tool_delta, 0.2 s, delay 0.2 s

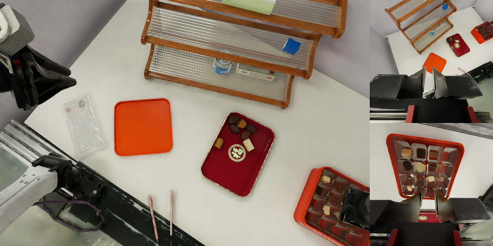R 425 663 -46, 32 93 -17, -39 -4 -92, 30. L -210 390 199, 73 48 49, 56 -1 -83, 20. Camera 762, 1 96 27, 100 -1 0

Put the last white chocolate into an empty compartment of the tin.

R452483462512497441499 L500500500500500500499
